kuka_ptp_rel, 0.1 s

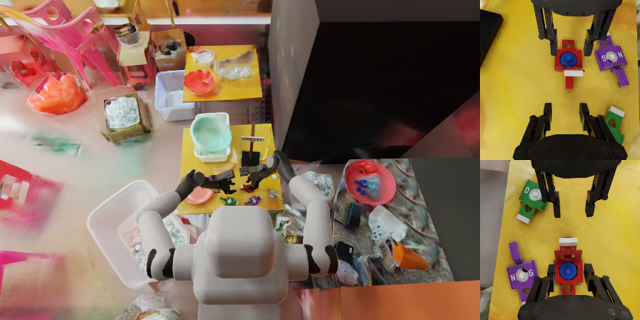R joints 54 16 -79 -42 8 1 60, 453 -58 64, -10 49 -87, 98 17 -2, 38. L joints -45 27 83 -53 -35 0 -39, 444 29 51, 11 -70 -70, -98 -18 2, 36. Camera -83 4 1414, 46 -1 -89, -2 -100 0

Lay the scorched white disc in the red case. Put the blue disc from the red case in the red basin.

R: PTP_REL {A1 0.82, A2 -0.21, A3 -1.64, A4 -1.64, A5 -1.78, A6 3.72, A7 -0.17}
R: GRIP(38.5)
L: PTP_REL {A1 -2.68, A2 2.50, A3 0.63, A4 -3.08, A5 0.66, A6 5.04, A7 -1.30}
L: GRIP(37.1)
